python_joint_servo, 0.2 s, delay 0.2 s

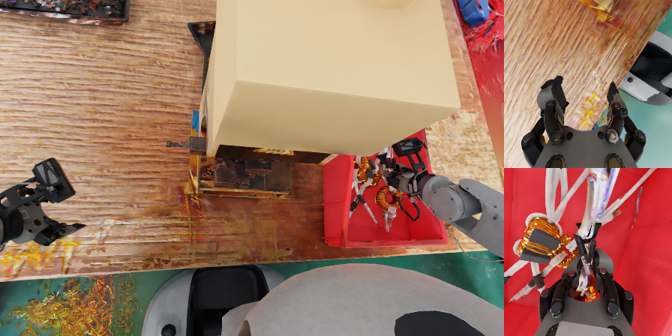R joints -69 -11 33 -99 -17 13 20, 364 -414 57, 50 7 -86, 20 -98 4, 16. L joints 95 18 -45 -106 41 -23 19, 260 403 177, 31 -50 -81, -85 -53 1, 74. Camera 151 196 880, 26 -22 -94, -6 -97 22
right.servo_j([-1.196, -0.193, 0.583, -1.731, -0.292, 0.219, 0.346])
right.gripper.move(0.016)
left.servo_j([1.654, 0.316, -0.785, -1.849, 0.718, -0.410, 0.335])
left.gripper.move(0.074)

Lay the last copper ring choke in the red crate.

right.servo_j([-1.200, -0.197, 0.579, -1.729, -0.294, 0.216, 0.343])
right.gripper.move(0.000)
left.gripper.move(0.075)
